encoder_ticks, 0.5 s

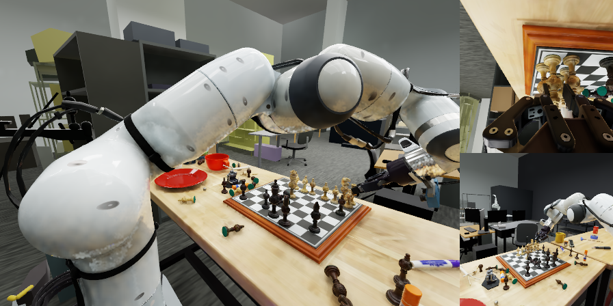R joints -21 56 -12 -56 52 83 -128, 685 -151 84, 0 75 -67, -100 0 0, 27. Camera -39 -310 370, 64 73 -25, 75 -66 0
1814,2687,1908,1408,2637,2993,593,27

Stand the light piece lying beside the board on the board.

1812,2688,1910,1411,2645,2988,598,27
